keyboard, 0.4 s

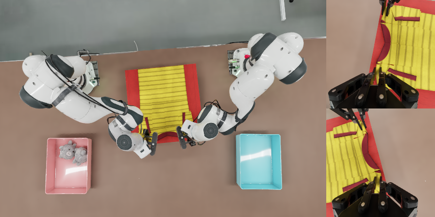R -89 1404 -56, 24 97 -1, -14 2 -99, 12. L 132 1404 -23, -23 97 -7, -27 1 96, 11. Camera 1519, 0 100 9, 100 0 0

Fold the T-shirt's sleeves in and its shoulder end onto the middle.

R> a1 r1 x11 L> w1 x11
